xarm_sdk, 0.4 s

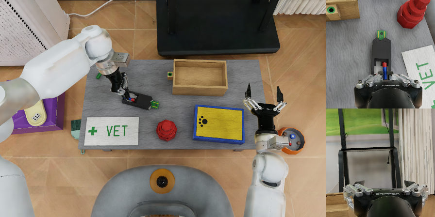R 517 -368 447, 99 -10 1, -10 -99 -5, 101. L 524 139 316, -22 -23 -95, -96 25 16, 10. Camera 155 -4 1198, 34 0 -94, -1 -100 0
right.set_servo_cartesian([516.9, -367.5, 447.3, -74.9, -87.0, -110.9])
right.set_gripper_position(850)
left.set_servo_cartesian([524.4, 139.2, 315.6, 170.5, -15.6, -101.8])
left.set_gripper_position(85)

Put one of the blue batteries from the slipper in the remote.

left.set_servo_cartesian([522.5, 135.3, 308.6, 170.2, -17.1, -101.5])
left.set_gripper_position(0)
